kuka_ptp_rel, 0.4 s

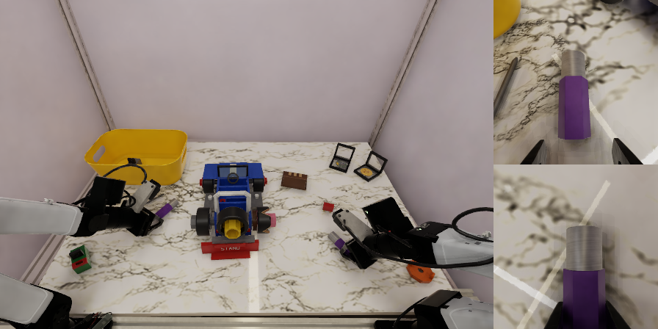R joints 26 60 20 -21 -4 -5, 206 -291 18, 42 26 -87, 53 -85 -1, 29. L joints -15 81 26 6 15 14, 305 284 30, 56 -38 -73, -55 -83 1, 55. Camera -161 -1 647, 76 0 -65, 0 -100 1

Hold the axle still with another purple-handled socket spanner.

R: PTP_REL {A1 0.06, A2 0.00, A3 0.00, A4 0.00, A5 0.10, A6 0.00}
R: GRIP(0.0)
L: PTP_REL {A1 -0.66, A2 4.02, A3 0.33, A4 4.28, A5 -0.28, A6 -0.29}
L: GRIP(56.3)
